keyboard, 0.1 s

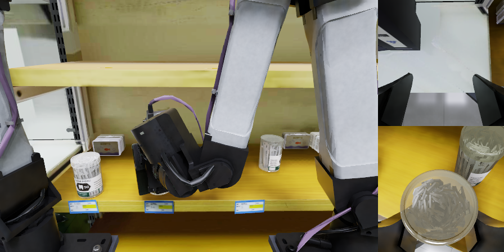R -73 260 442, -36 29 89, 93 -2 38, 56. L -499 68 436, 0 56 83, 100 0 0, 87. Camera 298, 0 30 95, 100 1 0

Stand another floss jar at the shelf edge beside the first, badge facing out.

R> a14 s3 q6 x12
